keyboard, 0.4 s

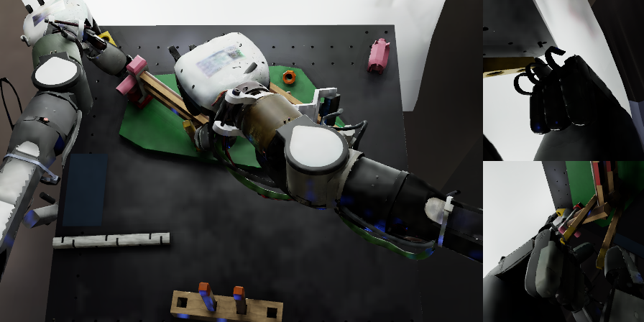R -75 717 344, -70 70 -13, 33 15 -93, 16, tips 41 91 65, 42 50 70, 23 74 2, 36 73 -13, 47 71 -29. L -229 832 526, 56 71 43, -65 5 76, 57, tips 34 -113 79, 31 -30 82, 25 -73 17, 41 -70 5, 56 -67 -8. Camera 854, -3 93 37, 100 3 0

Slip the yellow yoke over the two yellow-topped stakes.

R> z6 L> f1 s1 x9
